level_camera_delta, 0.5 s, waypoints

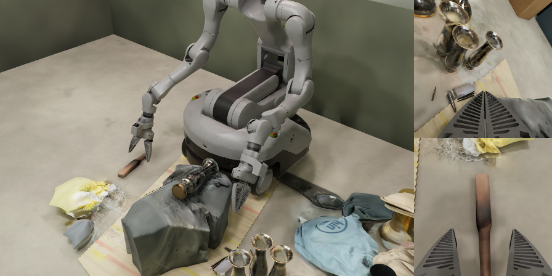R -372 1419 1903, -25 95 -20, -82 -10 56, 119. L 113 1193 1249, -29 75 -60, -79 -54 -29, 0. Camera 1470, 0 56 83, 100 0 0

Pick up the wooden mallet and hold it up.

R500507502501498500441 L500500500500500500557
